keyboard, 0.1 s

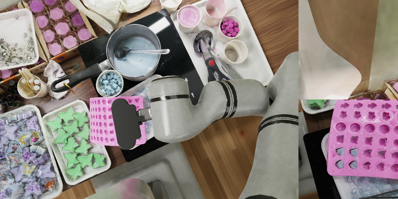R 27 670 20, 0 100 0, -17 0 99, 21. L -601 621 127, -13 56 82, 99 1 15, 66. Camera 771, -1 100 8, 100 1 0

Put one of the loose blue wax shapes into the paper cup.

R> f3
